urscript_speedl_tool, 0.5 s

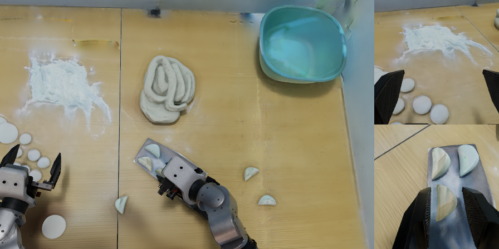R 67 803 90, -58 69 44, 60 -1 80, 30. L -203 760 121, 19 32 93, 98 -1 -19, 82. Camera 839, 14 96 25, 99 -15 0

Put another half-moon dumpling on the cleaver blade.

speedl(in_tool([0.044, -0.039, -0.003, 0.71, -0.10, -0.87]), a=5) # right
rq_move(145) # right
speedl(in_tool([0.000, 0.000, 0.000, 0.00, 0.00, 0.00]), a=5) # left
rq_move(0) # left
